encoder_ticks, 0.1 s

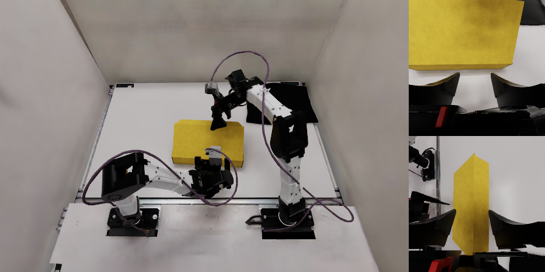R joints 23 121 110 -58 -53 -44, 370 -16 175, -11 81 -57, 95 -7 -29, 82. L joints -77 98 48 -2 -58 -53, 202 -19 84, 90 -14 -40, -11 -99 9, 85. Camera -209 2 946, 54 2 -84, 1 -100 -2
2309,3426,3298,1383,1446,1550,82,1171,3160,2599,2021,1385,1449,85

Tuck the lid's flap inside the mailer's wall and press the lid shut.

2309,3433,3297,1383,1445,1554,83,1167,3185,2574,2049,1346,1467,86
